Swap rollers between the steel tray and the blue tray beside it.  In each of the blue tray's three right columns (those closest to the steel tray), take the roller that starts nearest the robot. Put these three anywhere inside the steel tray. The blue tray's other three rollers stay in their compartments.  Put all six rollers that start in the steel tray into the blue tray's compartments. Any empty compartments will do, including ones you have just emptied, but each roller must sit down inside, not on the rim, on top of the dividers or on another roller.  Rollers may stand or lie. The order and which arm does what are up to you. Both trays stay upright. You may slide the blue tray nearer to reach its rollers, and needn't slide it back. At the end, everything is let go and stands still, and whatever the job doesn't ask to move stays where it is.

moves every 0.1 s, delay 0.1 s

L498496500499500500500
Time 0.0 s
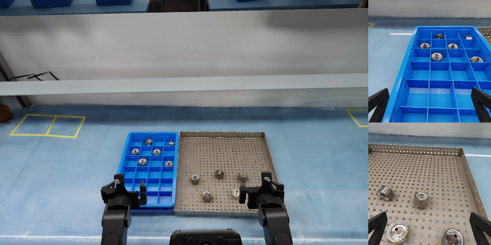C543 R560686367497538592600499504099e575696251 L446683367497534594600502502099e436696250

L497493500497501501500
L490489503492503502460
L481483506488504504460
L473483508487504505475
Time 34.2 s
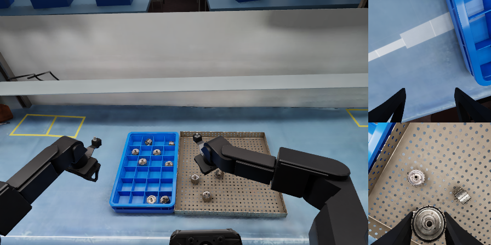C543 R513685380486597521582500557036e588627337 L409681371502600505591500459058e377620296

R434501497499468500490
R434502496499468500490
R433501498500467500490
R434500499499468499490
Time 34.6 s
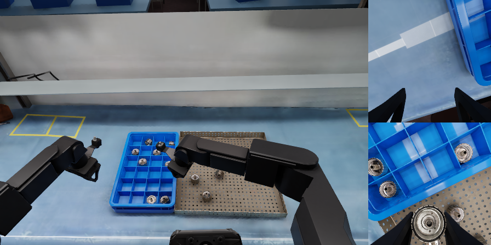C543 R489685376477597513548500588036e572624342 L409681371502600505591500459058e377620296

R443501502499474499490
R451502503500479500490
R474509506500490499490
R491515509500499499490
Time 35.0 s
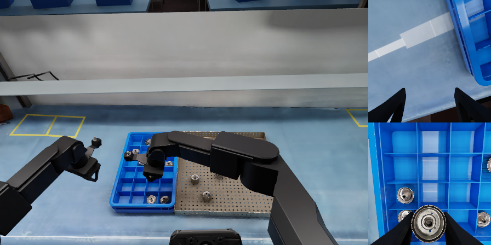C543 R465685372473596500503500600036e548619344 L409681371502600505591500459058e377620296

R500519505
R502523503
R501521497
R498515495
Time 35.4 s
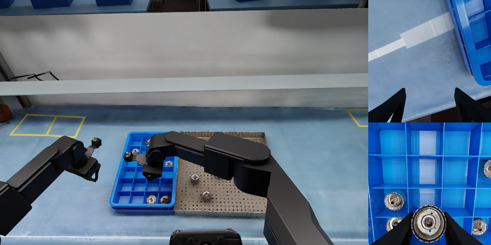C543 R463690376474597502502499600036e542620344 L409681371502600505591500459058e377620296

R495507495
R495505495e497509498
R495505495e497509498
R493504493497500502490
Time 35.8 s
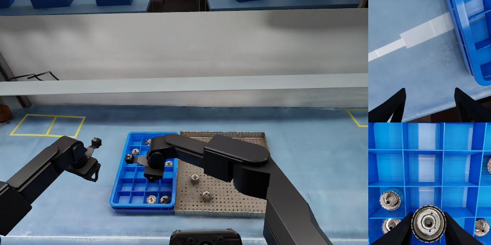C543 R464692376475597502502498600036e542622343 L409681371502600505591500459058e377620296

R494503495
R494502496
R495502495
R497502497
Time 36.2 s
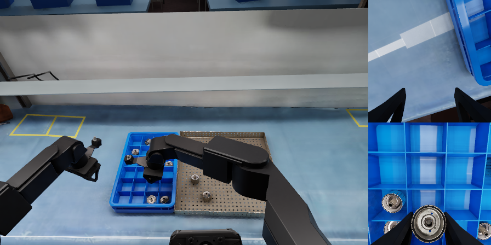C543 R463692376475597501502499600036e542623343 L409681371502600505591500459058e377620296

hold
hold
hold
hold
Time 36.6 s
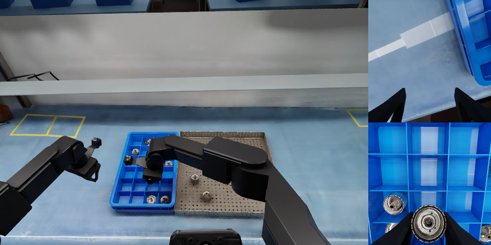C543 R463693375474597500502500600036e541623343 L409681371502600505591500459058e377620296

R500505499
R499510499
R500517499
R501521500
R503523501
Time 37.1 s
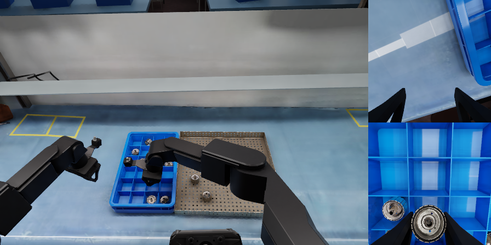C543 R461696374472596499502501600036e540625342 L409681371502600505591500459058e377620296

R504524501
R504519502
R504514501
R503507501
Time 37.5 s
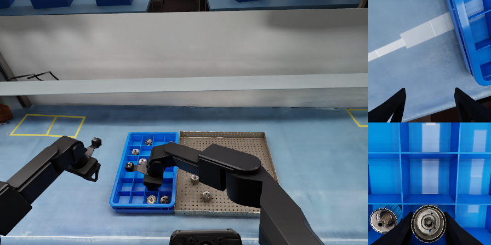C543 R462703375473596499502501600036e538628341 L409681371502600505591500459058e377620296

R502505499
R501504499
R501503499
R501503499
R501503499
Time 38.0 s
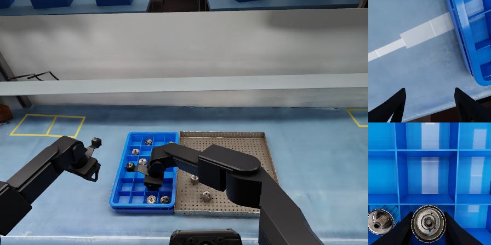C543 R462704375473596499502501600036e537629341 L409681371502600505591500459058e377620296

R501502499
hold
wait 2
R501500501501500499514
R501500501500500499505
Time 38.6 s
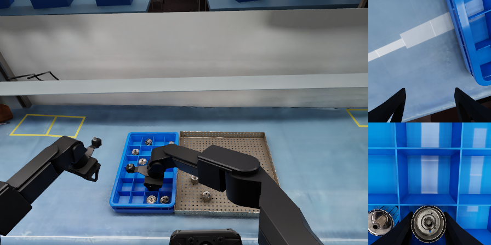C543 R462705375474597500502501600036e537629341 L409681371502600505591500459058e377620296

hold
hold
hold
hold
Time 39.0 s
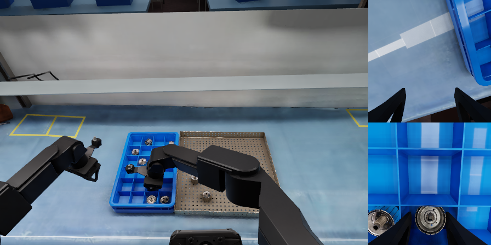C543 R462705375475597500501500600040e537629341 L409681371502600505591500459058e377620296

R500493501
R500487500
R500469502
R500452502501501502500
R511457507501509502500
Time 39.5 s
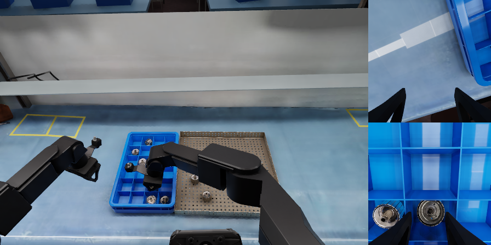C543 R463702374477597499503502600040e537627341 L409681371502600505591500459058e377620296

R523473507500516501500
R538491506498524500514e548513501
R544497504497529500514e550517498
R545501501496531501508
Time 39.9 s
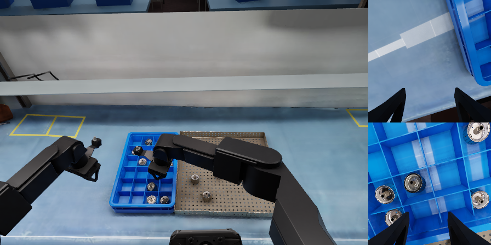C543 R471690379479598506529501596046e550624344 L409681371502600505591500459058e377620296

R545500501497530500500
R543496503497530500500
R543497503497531500500
R544499505497532500500
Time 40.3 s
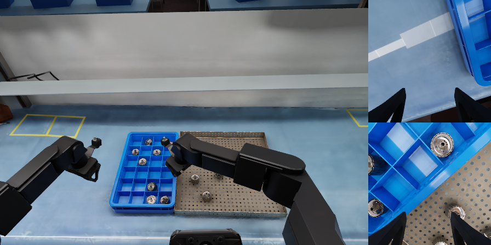C543 R493690382486598511575503566053e567630342 L409681371502600505591500459058e377620296

R546500505497531499500e525499495
R547500507498532499500e522495497
R549497509498532498500
R548494510498532498500
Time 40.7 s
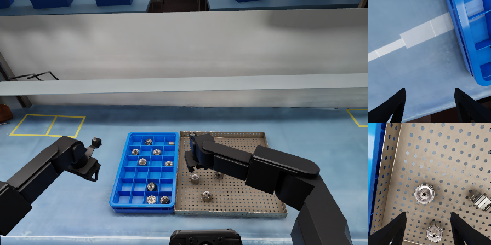C543 R511692385494599511598503521053e575631340 L409681371502600505591500459058e377620296

R547493511498532498500
R539496511498527499500
R533498510499522499500
R522505507500514500500e506495500
